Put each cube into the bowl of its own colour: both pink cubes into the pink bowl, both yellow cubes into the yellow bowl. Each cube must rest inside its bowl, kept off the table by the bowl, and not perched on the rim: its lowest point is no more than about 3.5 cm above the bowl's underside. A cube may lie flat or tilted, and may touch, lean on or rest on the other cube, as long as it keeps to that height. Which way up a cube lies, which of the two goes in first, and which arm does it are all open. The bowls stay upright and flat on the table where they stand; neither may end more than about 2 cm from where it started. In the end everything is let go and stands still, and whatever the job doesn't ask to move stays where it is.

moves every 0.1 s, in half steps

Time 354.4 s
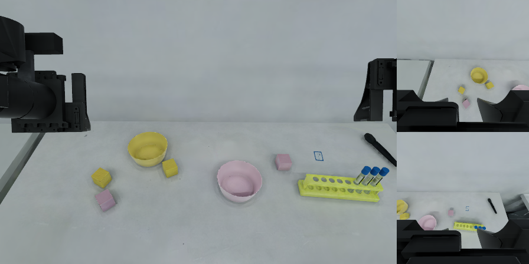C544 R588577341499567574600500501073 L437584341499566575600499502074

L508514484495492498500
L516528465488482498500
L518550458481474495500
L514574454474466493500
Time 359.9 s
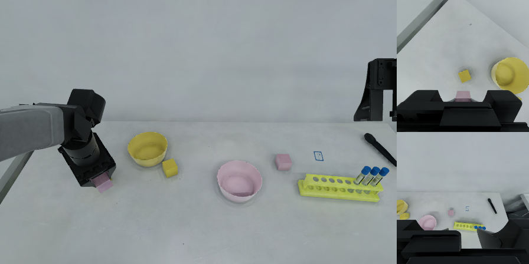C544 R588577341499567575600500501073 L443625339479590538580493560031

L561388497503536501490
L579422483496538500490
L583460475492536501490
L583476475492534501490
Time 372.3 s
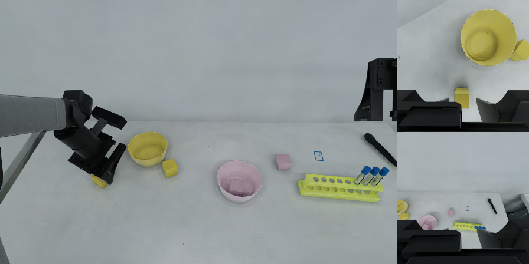C544 R588577341499567575600500501073 L435641350517594529588499452070

L499516518502498499460
L500504515504498498460
L501494513504498500460
L501490513504498500465
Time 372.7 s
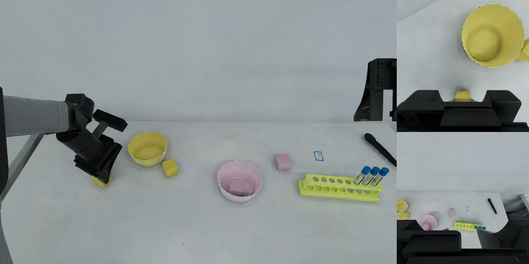C544 R588577341499567575600500501073 L435643351517594528588499452031

L500490511504498500469
L500492511504498500470
L500492511504500500470
L499462520513500501490
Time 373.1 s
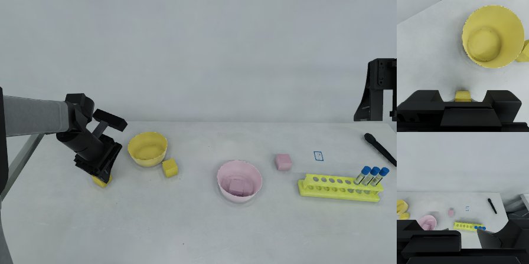C544 R588577341499567575600500501073 L435643351517594529588499452031

L499434524520500501490
L503392523522490500490
L505354522521482498490
L521348526515472494490
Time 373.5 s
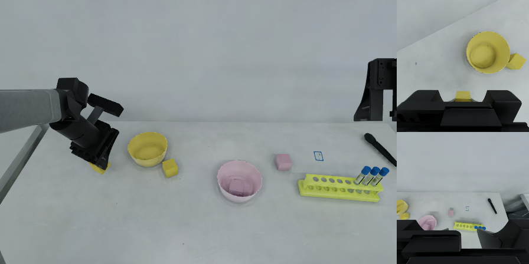C544 R588577341499567575600500501073 L435629357516590540590503456031

L537364522508464493490
L557416514499462492490
L569458505492462490490
L571488504488462492490
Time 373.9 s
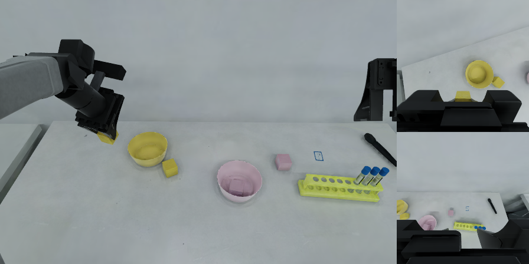C544 R588577341499567575600500501073 L445613364514586549595502470031

L566506514491460493490
L564518524491458495490
L563522526491460495490
L540516518495468498490
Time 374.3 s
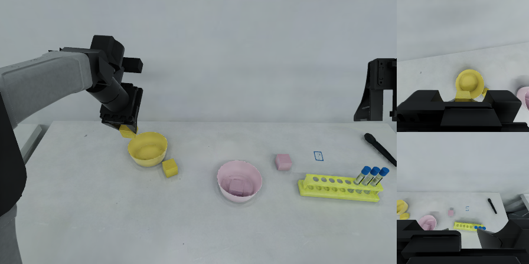C544 R588577341499567575600500501073 L457614370510586550599497484031

L533512517497472499490
L527512513497476499490
L530514520498478501490
L524516512496484502490
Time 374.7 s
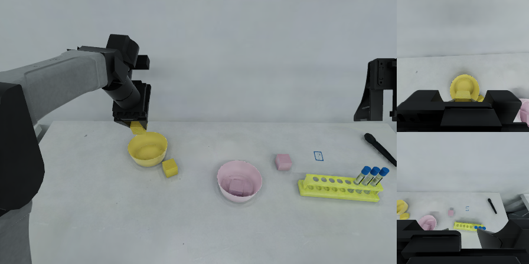C544 R588577341499567575600500501073 L462614374507585552600495494031

L516524502493488503490
L505530496491490504490
L498532494491492504490
L497532493490494506490
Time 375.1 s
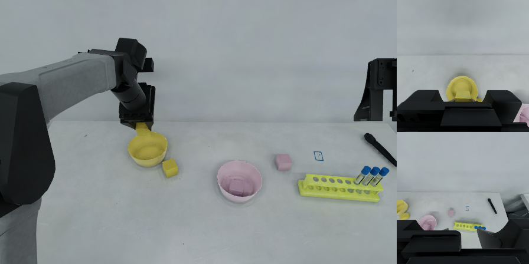C544 R588577341499567575600500501073 L464617375505586550600495498031

L499530492490496506490
L501528493491498506490
L501528491491498504490
L501524491491498504490
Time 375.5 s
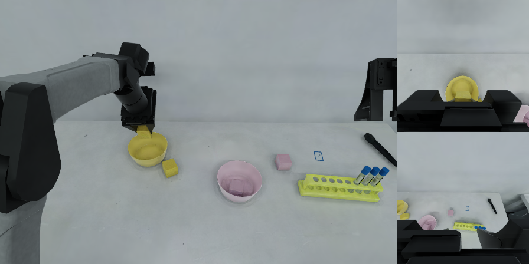C544 R588577341499567575600500501073 L465620375504587548600496499031

L501520491491498504490
L501516491493498505490
L500510489493498505490
L499510487493498505490
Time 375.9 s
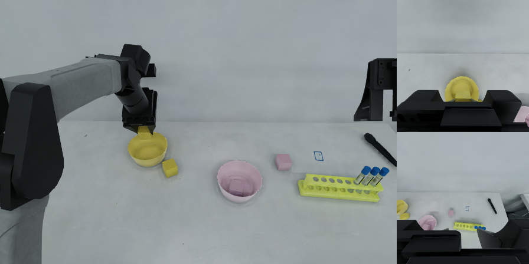C544 R588577341499567575600500501073 L465621375504588548600496499031

L499510487493498505490
L497510488493498505490
L497510488495498504490
L496508491
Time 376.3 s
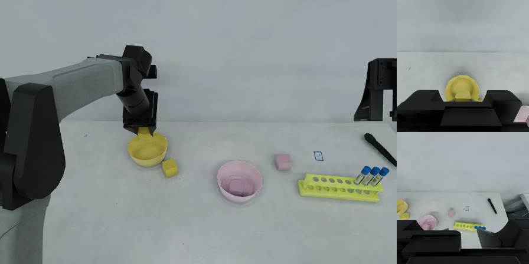C544 R588577341499567575600500501073 L465622374503588547600497500031

L498504494
L498504494
L498504496
L500504496
L501504497
L501504497
L501504497
hold
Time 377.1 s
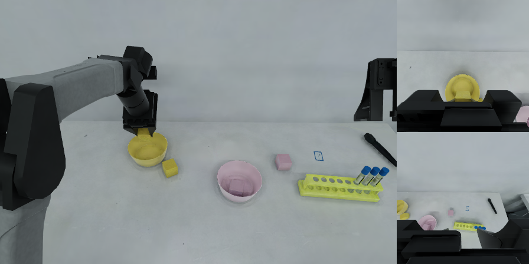C544 R588577341499567575600500501073 L465623374502589546600498500031

hold
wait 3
L500522496494502500490
L500548489486502502490
L500570485482502503490
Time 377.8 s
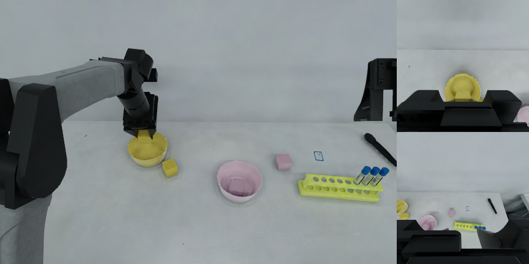C544 R588577341499567575600500501073 L464626373501590544600499500031

L500584483477502503490
L500572483479502502490
L501556487484502502490
L500538489489500500490
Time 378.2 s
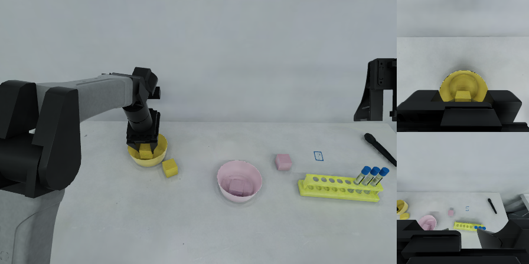C544 R588577341499567575600500501073 L464637370499594534600501500031

L502526495494500500490
L503514497
L504510498
L502508499497502499515
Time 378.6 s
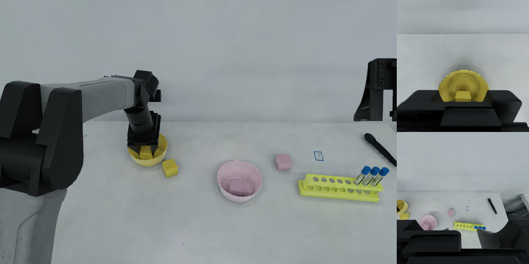C544 R588577341499567575600500501073 L464639370499595533600501500031

L502508499497502499515
L500508500497502499514
L502508499
L500506500
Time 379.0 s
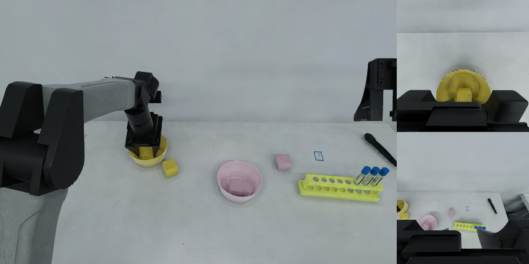C544 R588577341499567575600500501073 L464640370499595532600502500044

hold
hold
L501496502
R483504518496502500500 L500478506504500498500
R467506535489502500500 L502462510507500497500
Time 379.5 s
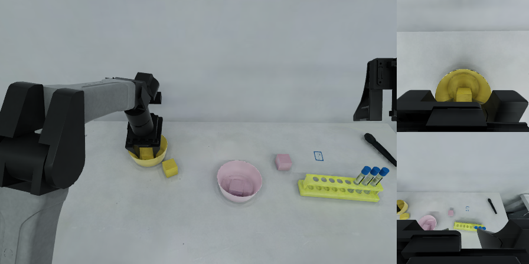C544 R587577342499567574600500501073 L464640369499595531600501500044

R452514552483504500500 L502436514516500496500
R449526555478508500500 L504410520522500495500
R454542547474510500500 L508386519526498494500
R459550538470512501500 L509366516530496494500
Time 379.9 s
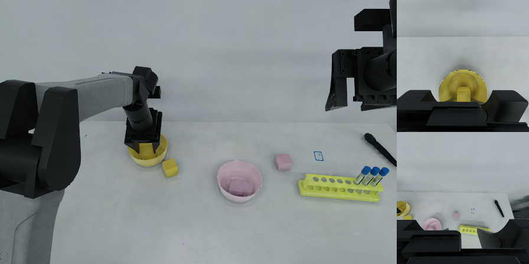C544 R578580352499573568600500502073 L465634371500594535600500500044

R464560534470514501500 L516386502528486495500
R469566530470514499500 L525414488523478497500
R472574522468514500500 L530448473516472498500
R475580519468512500500 L530472466513466499500
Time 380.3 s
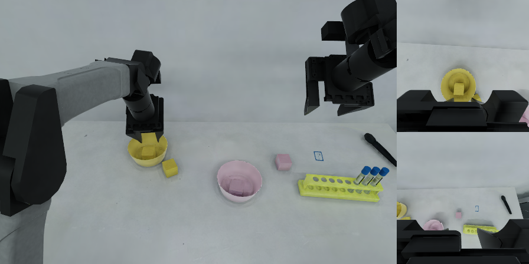C544 R572589359501582558600501497073 L469624368499590543600498507044

R479584513468512502500 L522482469513462499500
R482586509468510502500 L517476478517460500500
R483586507468510502500 L517468484522460500525
R483586507471510503500 L518462486524460501525
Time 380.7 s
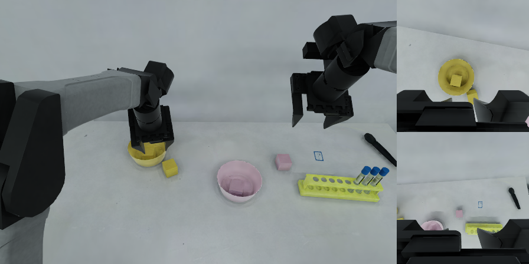C544 R570602362503589545600500492073 L473626362491590543598500521063

R482588503471508503500 L520464485524460501515
R479588502472508505500 L521470483523460499500
R483562500480504504500 L511472491519468499500
R483556500483504505500 L510478492517472500500
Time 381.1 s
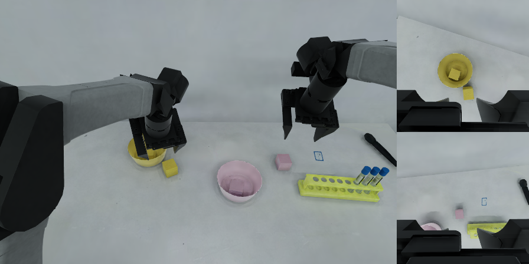C544 R568614363504594534599499489073 L478625358484587546594500535070

R485550500484504504500 L509482494515476500500
R484552504486504503500 L509488490513478501500
R487544501488502503500 L507486491511484500500
R488542498488502503500 L501488497509488501500
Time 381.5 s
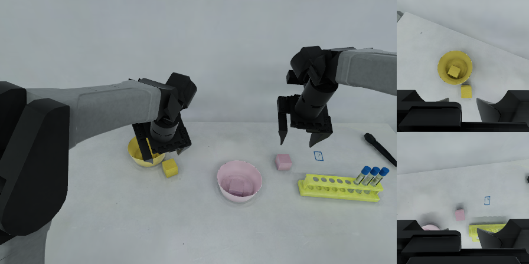C544 R568620364505596529599499487073 L480626357480586546591499541070

R488534503493502503500 L495492504509490501500
R489534505493502503500 L493496505507492501500
R491534504494502502500 L495500504505494502500
R489534505 L496504506505496502500
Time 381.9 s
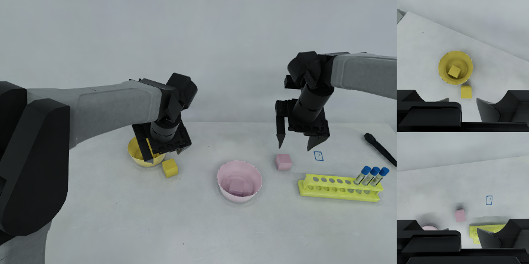C544 R567623364505596527599499487073 L480626357479586547590499543070

R490532506496500502500 L498508505505496502500
R490532506 L498512505
R491534504 L498514505
R491528504 L497512503
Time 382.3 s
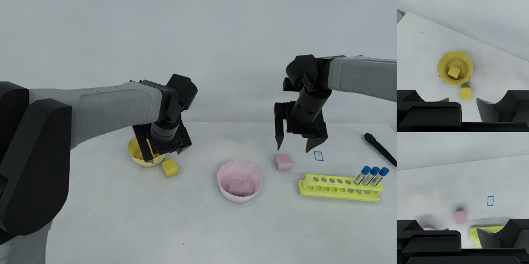C544 R567625364505596526599499487073 L480627358479586547590499543070

R491522504 L497508503
R491520504 L497504503
R490520502 L497504503
R492520501 L496504502
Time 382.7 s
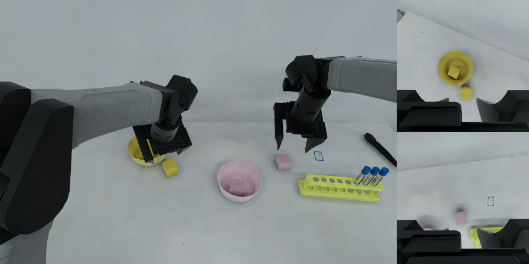C544 R567625364505596527599499487073 L480628358478585547590499544070

R492518501 L498504501
R492516501
R494508500
R496500502 L501496502
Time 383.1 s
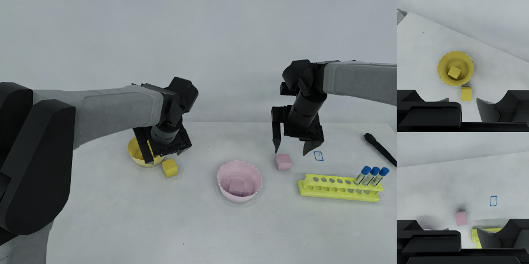C544 R566628364504597525599499487073 L480628358477585548590499544070

R499496503
R502496504
R501496502
R501496502
R501496502
R501496502
